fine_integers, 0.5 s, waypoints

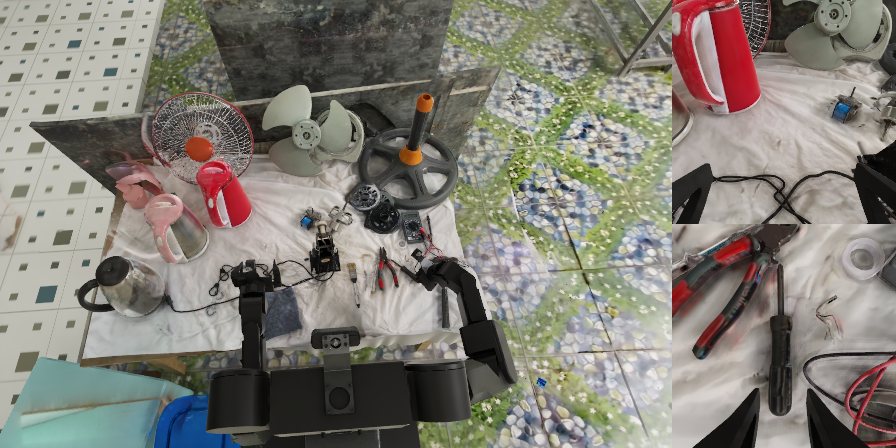R 431 -303 49, 36 35 -86, 70 -71 0, 32. L 439 231 197, 94 1 -34, 1 -100 0, 99. Camera -92 1 1385, 49 -2 -87, -6 -100 -1
43145,-30335,4901,-26410,-10894,-7164,3168,43871,23109,19660,-25731,-97,-17959,9923

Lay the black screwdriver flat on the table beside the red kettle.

42974,-30086,1905,-26550,-10645,-7133,3225,43871,23109,19660,-25731,-97,-17959,9923
